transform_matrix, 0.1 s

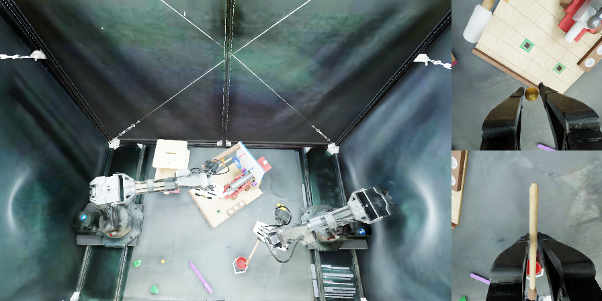R -56 -167 115, 15 19 -97, -48 -84 -24, 8. L 116 78 137, 8 -1 -100, -28 -96 -1, 16. Camera -209 9 1248, 44 -1 -90, 2 -100 2
right matrix: 0.864 -0.480 0.153 -0.056 -0.502 -0.845 0.186 -0.167 0.040 -0.237 -0.971 0.115; gripper: 0.008
left matrix: 0.958 -0.277 0.079 0.116 -0.277 -0.961 -0.013 0.078 0.079 -0.009 -0.997 0.137; gripper: 0.016

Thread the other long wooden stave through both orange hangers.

right matrix: 0.793 -0.578 0.194 -0.037 -0.609 -0.767 0.203 -0.165 0.031 -0.279 -0.960 0.128; gripper: 0.000
left matrix: 0.941 -0.318 0.112 0.100 -0.316 -0.948 -0.043 0.035 0.120 0.005 -0.993 0.135; gripper: 0.000
